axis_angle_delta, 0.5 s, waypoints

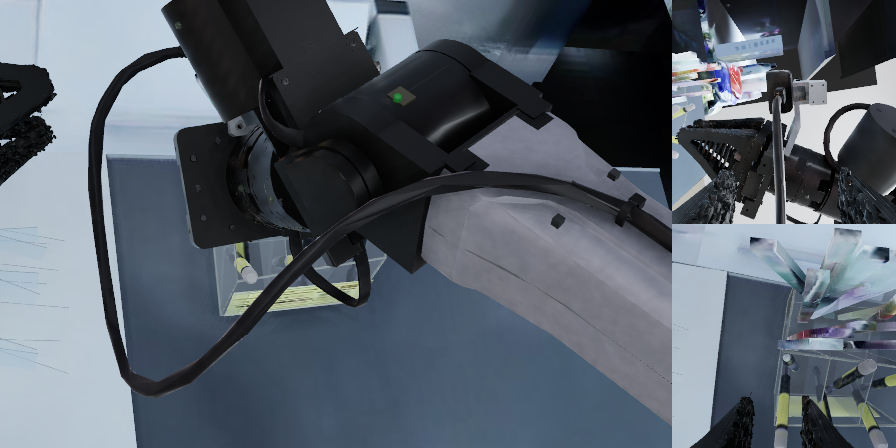R 331 -139 169, 50 -1 -87, 15 -98 9, 26. L 310 -7 262, 38 -92 4, -14 -1 99, 50. Camera -8 -2 717, 47 -29 -83, -14 -96 26

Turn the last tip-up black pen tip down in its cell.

right position: -0.2 -0.5 -1.8; rotation: -0.51 0.83 0.21 5.7; gripper: 2.6
left position: -0.3 0.4 1.7; rotation: -0.75 -0.66 0.08 2.5; gripper: 5.1
